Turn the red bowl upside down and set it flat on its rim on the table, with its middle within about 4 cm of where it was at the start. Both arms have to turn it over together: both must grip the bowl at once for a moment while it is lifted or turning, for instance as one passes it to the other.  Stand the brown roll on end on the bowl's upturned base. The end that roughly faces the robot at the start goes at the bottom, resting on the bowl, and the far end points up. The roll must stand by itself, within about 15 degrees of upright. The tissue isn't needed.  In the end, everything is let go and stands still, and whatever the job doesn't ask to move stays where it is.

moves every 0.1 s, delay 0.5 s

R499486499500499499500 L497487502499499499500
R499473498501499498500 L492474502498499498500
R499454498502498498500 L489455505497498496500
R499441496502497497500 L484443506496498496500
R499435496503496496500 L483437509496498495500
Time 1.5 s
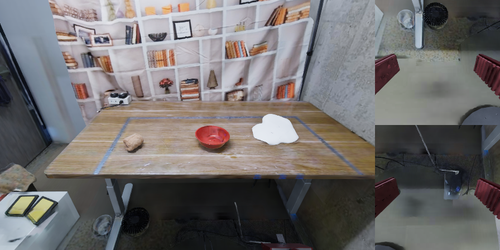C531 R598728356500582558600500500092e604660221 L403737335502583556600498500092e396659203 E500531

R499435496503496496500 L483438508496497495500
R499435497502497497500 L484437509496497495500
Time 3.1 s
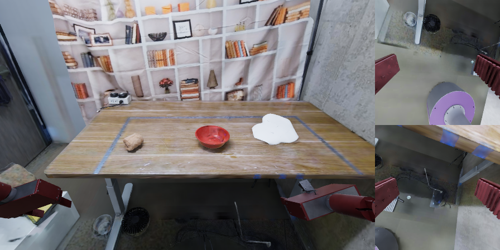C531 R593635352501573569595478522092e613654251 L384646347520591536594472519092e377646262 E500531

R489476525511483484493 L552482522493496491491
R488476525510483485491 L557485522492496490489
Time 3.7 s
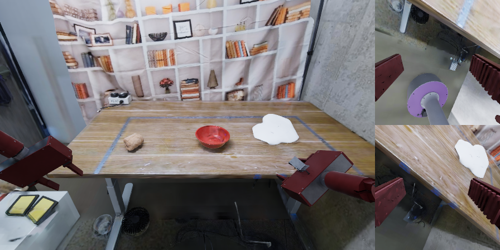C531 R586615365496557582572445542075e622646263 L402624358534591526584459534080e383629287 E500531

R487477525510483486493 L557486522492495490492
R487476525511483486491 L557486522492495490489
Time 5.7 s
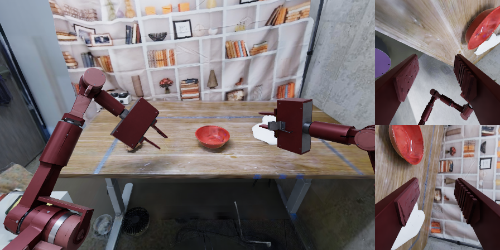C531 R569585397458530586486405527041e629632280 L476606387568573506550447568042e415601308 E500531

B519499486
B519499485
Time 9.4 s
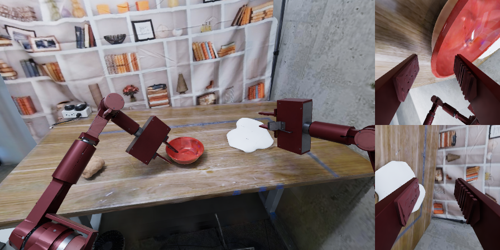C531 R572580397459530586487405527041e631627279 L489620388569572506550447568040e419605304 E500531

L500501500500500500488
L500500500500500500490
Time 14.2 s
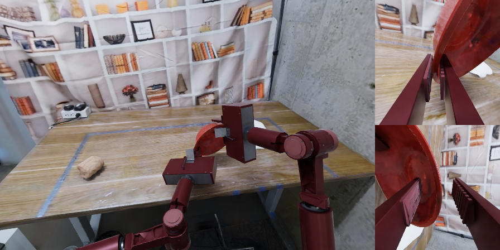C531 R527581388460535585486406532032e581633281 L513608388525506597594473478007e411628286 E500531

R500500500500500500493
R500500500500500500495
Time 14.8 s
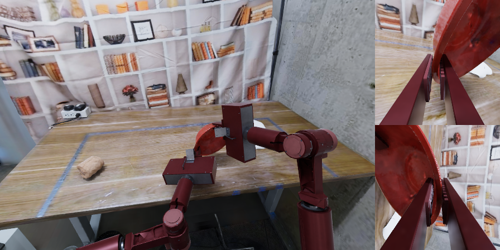C531 R527582388461535585486406532008e580633281 L513608388525506597594473478007e411628286 E500531

Re488501495 L496499483500500500506
Re486501494 L487496473500500500512
L479493466500500500510
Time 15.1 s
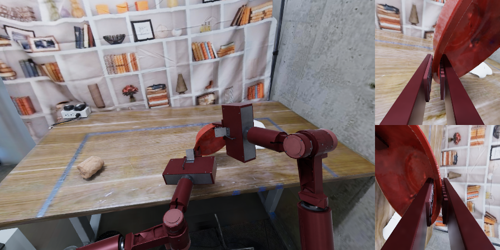C531 R527581388461535585486406532007e580633281 L513608388525506597594473478012e411628286 E500531

R491503507503500501500 L468490468499501500500
R483506514505500502500 L460487472497501501500
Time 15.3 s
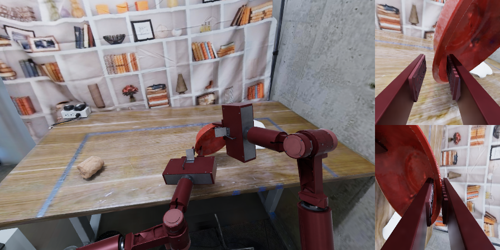C531 R527581388461535585486406532007e579633281 L512608387525506597594474478026e410628286 E500531

R470512522508499504500 L454490483492502503505e470506487
R460513529511499505500 L454493491487503505505e473501493
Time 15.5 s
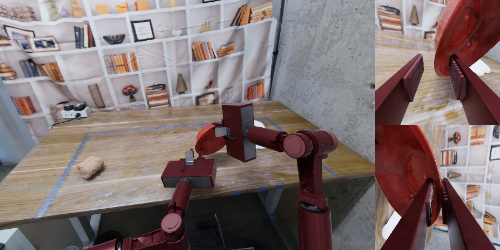C531 R527581388461535585486406531007e578633280 L511607383525506597594474478033e409629284 E500531

R457516531512499505500 L453497500482503507508
R457515531512499506500 L454499506479503508506
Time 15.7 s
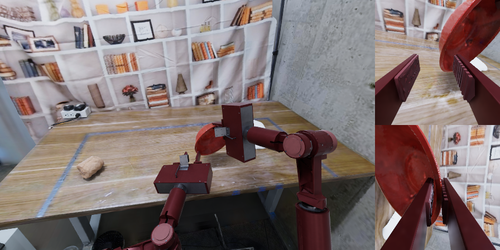C531 R527581389461534586486406531007e577633279 L506605376525506597594474477040e404632282 E500531

R458515531512500506500 L455499507478504508508
R457514530512500505500 L455498507478504508506e489475522
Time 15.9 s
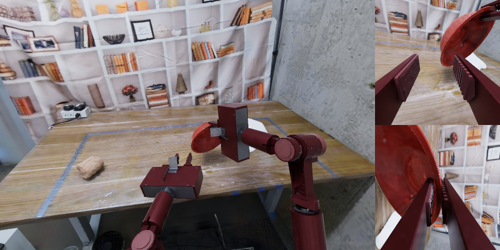C531 R523583393460528587488404526007e576635277 L497602371526509596594476477042e397633279 E500531

R467511522509500503500 L454498508478504509508e494474523
R477506515506500502500 L455499508478504509506
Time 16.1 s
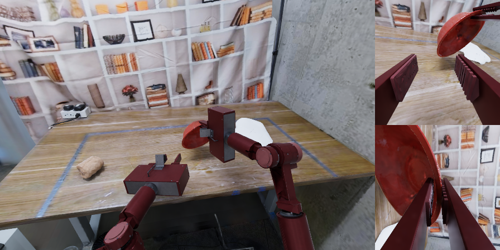C531 R514585399458519589492402518007e574636274 L487602370527522594595478478047e391632279 E500531

R489507505503500501500e500499502 L456498507478504509507
R497510498e503504497 L455498507479503509506
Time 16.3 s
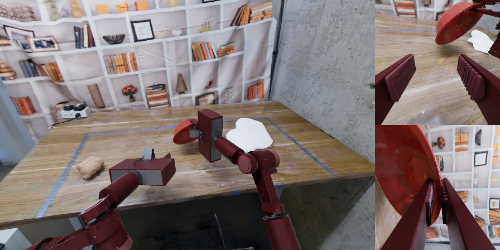C531 R505589406457509590497400509007e572637273 L478602371528539588596481478053e387628283 E500531

R502509493 L455497507479504509508
R503506489 L454498508478504509506
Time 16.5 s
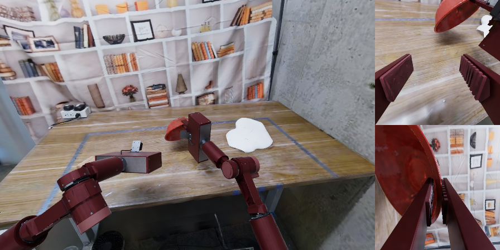C531 R497592412457501590500400501007e570636274 L467602373527554580596484479058e384622288 E500531

R505502486498500499514 L455497507478503509508
R506500485496500498511 L456497507479503509506
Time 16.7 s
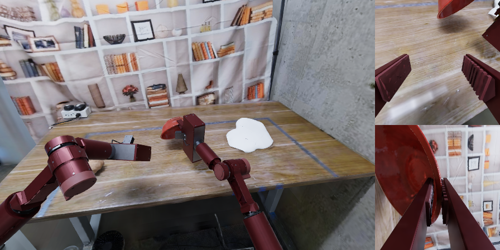C531 R493594415457497590502400497007e570635275 L459603374525569568597487477064e383615293 E500531

R506500484494500497516 L459497507480503508507e505464516
R507502484493500496512 L462498506481503507505
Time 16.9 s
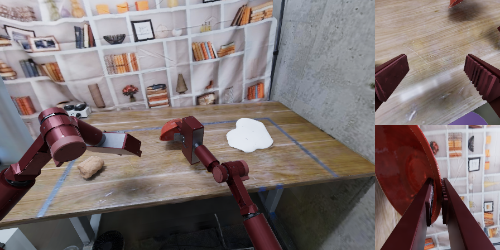C531 R493596414456497590502400497007e571636274 L449603376521580556597491476070e381608298 E500531

R508504484490500494519 L468498505484503506505
R507507484488501493514 L471498504486502506500
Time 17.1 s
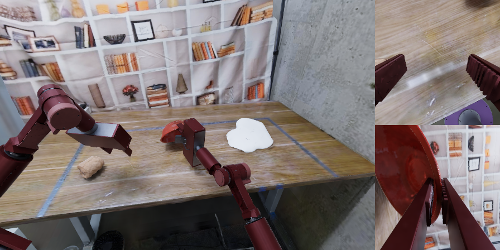C531 R494596412456497590502400498011e571637272 L439603377516590541597494475075e380599302 E500531

R507509484487501493518 L475498503488502506500
R507512485486500493514e497493508 L478498503489502505500
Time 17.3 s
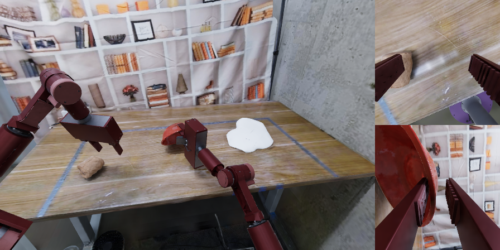C531 R496596408456501590501400501023e571638271 L429603379511596526596496473081e381591306 E500531

R506515488486500493518e500491513 L484499503492501504505
R505517490486500492514 L488499502494501503505
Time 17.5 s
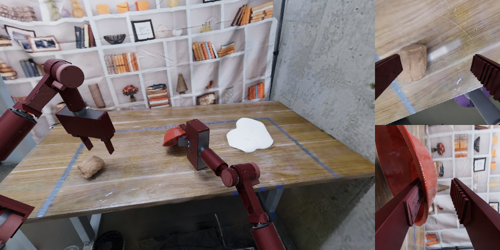C531 R497597405456508589497400507036e571639269 L422603380507599513596497471085e382584309 E500531

R503518492487500493516 L492499501496501502500e502484502
R501519494488500494511 L495499501497500501500e500487501
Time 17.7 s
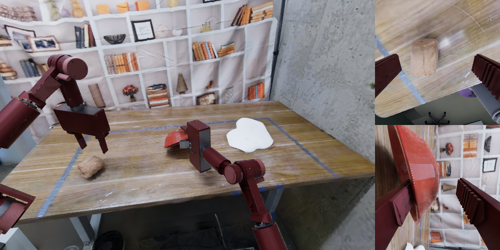C531 R499600402457519588492402517051e569638270 L416603381502600503595499470087e384578311 E500531

R501521496488500494500 L498499501
R500521497489500495500
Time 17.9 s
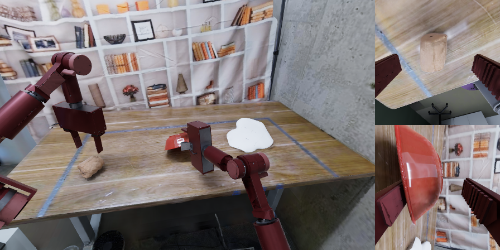C531 R500603399458530586487405528064e568637272 L411603382499600495595500469089e386573312 E500531

R499518497491499496500
R498516497493499497500e499494506
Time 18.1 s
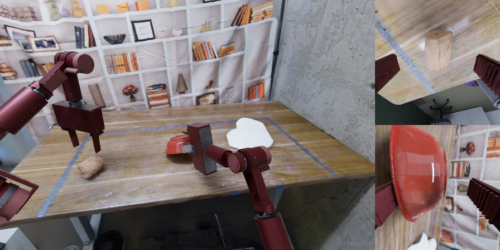C531 R502607397460541582482409537077e568634275 L409603382497600491595500467092e388570313 E500531

R498508498497500498500
R498501499
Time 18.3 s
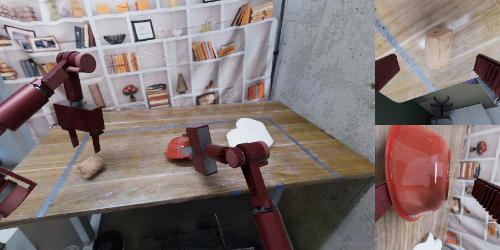C531 R502611396463550578478413545085e567632277 L409603382496599489594500467092e388568313 E500531

R498500499
R498500499
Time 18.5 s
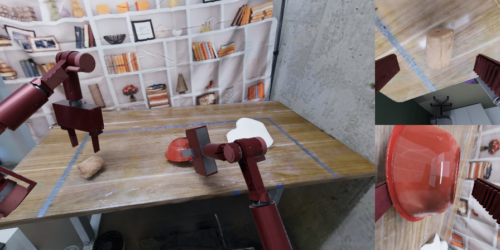C531 R503616395465557574475418552085e566630279 L408603382496599489595500467092e388567313 E500531

R498500498
R498500499
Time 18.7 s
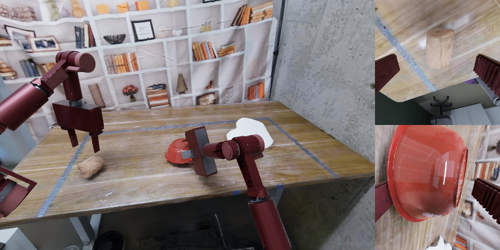C531 R503618395465561572474421555085e566629280 L408603382496599489595500467092e388567313 E500531

hold
hold
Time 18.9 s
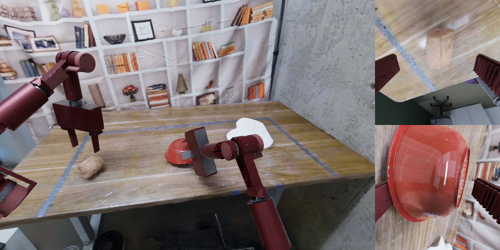C531 R503618395466561571474421555085e567629281 L408603382496599489595500467092e388567313 E500531

hold
hold
R502501497 L501511499500503500500
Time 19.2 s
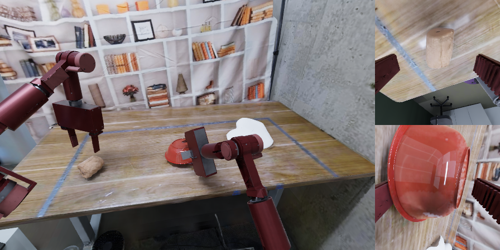C531 R502618395466561571473421555085e566629280 L408603382496599489595500467092e388567313 E500531

R503500493 L502522497500507500500
R505501489 L501532496500507500500
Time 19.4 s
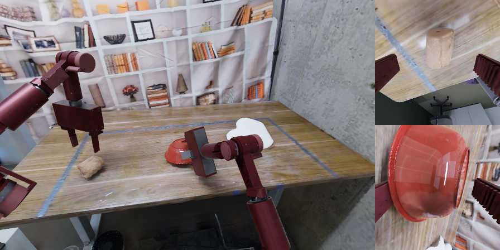C531 R502618395466561571473421555085e566629280 L408603382496599489595500467092e388568313 E500531

R507501486 L500536496500505500500
R510500485 L499534496
R511499485499499500500 L499531496
R522491493 L499524497500500500494
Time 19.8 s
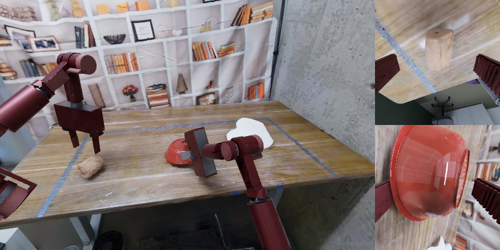C531 R502618394466561571473421555085e566630280 L409605382496599490593500464092e387569312 E500531

R531483500 L499518498499500500494
R538478506 L499509499499500500487
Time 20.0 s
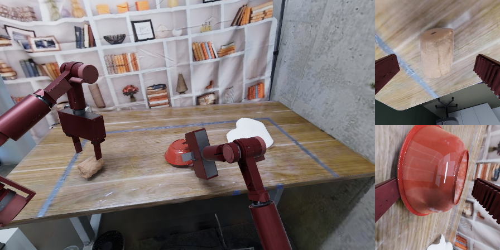C531 R503618392466561571474421555085e566631278 L409612381496599490591500460092e386574311 E500531

R540476508 L500503499500500500487
R532480507 L500501500500500500487
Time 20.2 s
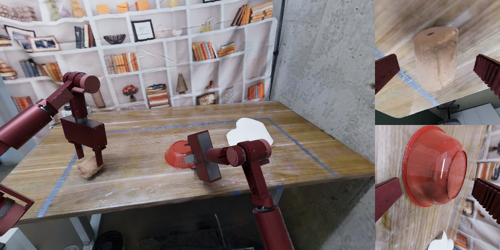C531 R506618388466561571473421555085e568633277 L409619380496599490591500458092e384579310 E500531

R523486505 L500501500500500500487
R511493503 L500500500500500500487e496496500
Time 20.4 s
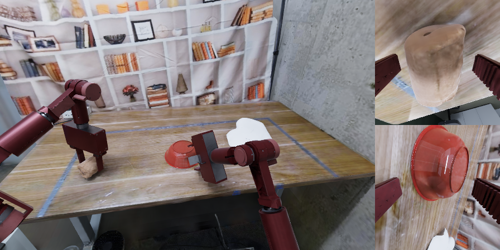C531 R510616387465562570473422556085e570633277 L409623380496599490591500458088e383582309 E500531

R503498501 L500500500500500500487e496496500
Re496501498 L500500500500500500487
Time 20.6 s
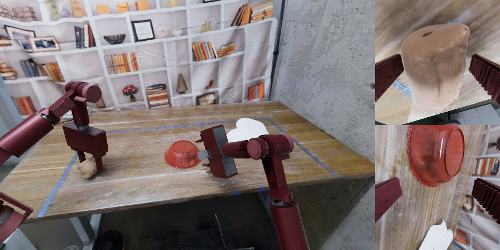C531 R519611388465562570473422556085e573632280 L409624380496599489591500458079e383583309 E500531

L501500500500500500487
L500500500500500500487
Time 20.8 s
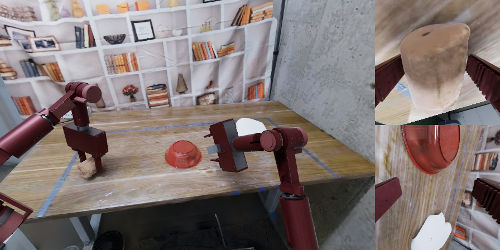C531 R525608390465562570473421556085e576630282 L409625380496599489591500458070e383583309 E500531

L500500500500500500494
L500500500500500500494
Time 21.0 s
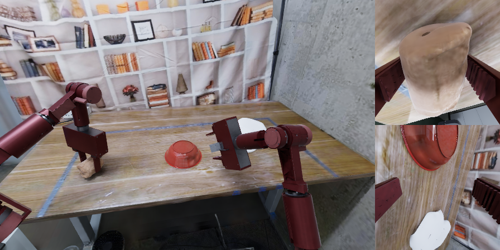C531 R527606390465562571473421555085e576630283 L409625380495599489591500458061e382582309 E500531

L500500500500500500494
L500487500500500500504
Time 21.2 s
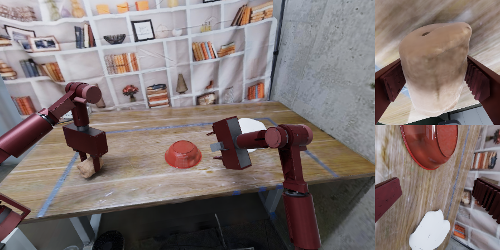C531 R527606390465562571473421555085e576630283 L409625380495599489591500458056e382582309 E500531

L500473500
L510465504505500499500
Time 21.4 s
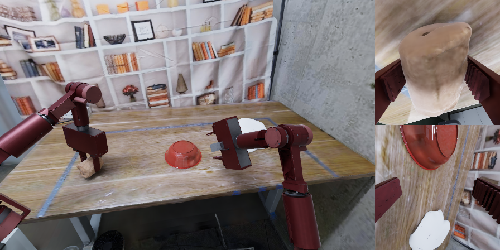C531 R527606390465562571473421555085e576630283 L409625380495599489591500458056e382582309 E500531

L520463506510499497500
L531473509515499495500
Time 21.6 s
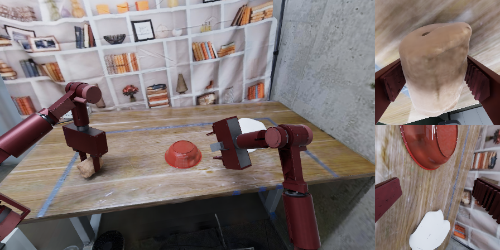C531 R527606390465562571473421555085e576630283 L408625380495599489591500458056e382582309 E500531

L538483511519499494500
L544492512521499493500
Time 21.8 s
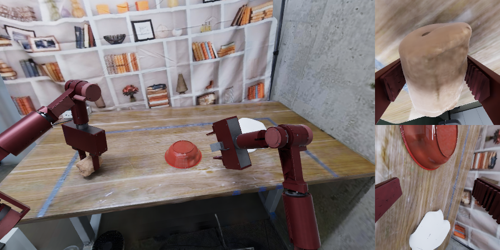C531 R527606390465562571473421555085e576630283 L408621380495599490591501458056e382580309 E500531

L546496512523498492500
L547497512523498492500
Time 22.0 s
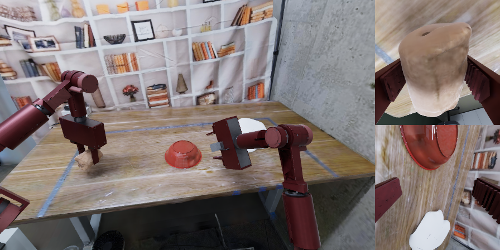C531 R527606390465562571473421555085e576630283 L411614381496600494591501459056e382577310 E500531

L548497513523499492500
L548497513523499492500
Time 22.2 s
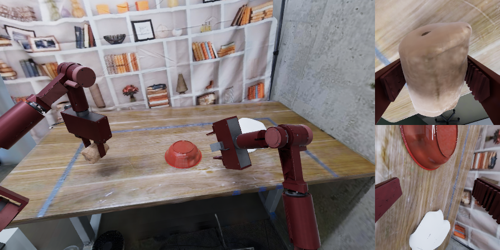C531 R527606390465562571473421555085e576630283 L419608383501600507592502460056e381579309 E500531

L548497512523498492500
L548497512523498492500
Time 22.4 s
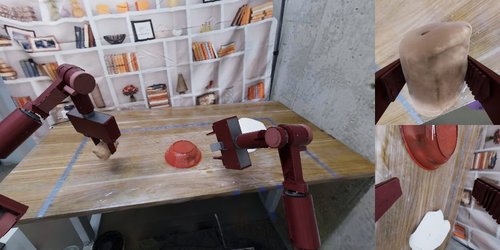C531 R527606390465562571473421555085e576630283 L429606385506597523592503462056e380584308 E500531

L549497511523498492500e516536486
L548497511523498493500e519536485
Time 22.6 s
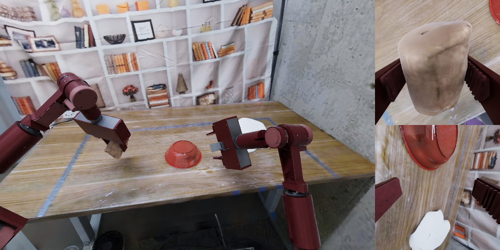C531 R527606390465562571473421555085e576630283 L438605388511591540593504464056e379590306 E500531

L549497511524499493500
L549497511524499493500
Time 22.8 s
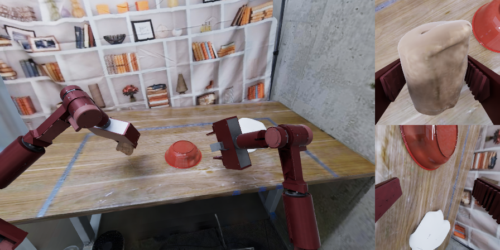C531 R527606390465562571473421555085e576630283 L448604391516582555594504467056e380596303 E500531

L549498511523498492500
L548498511522498493500
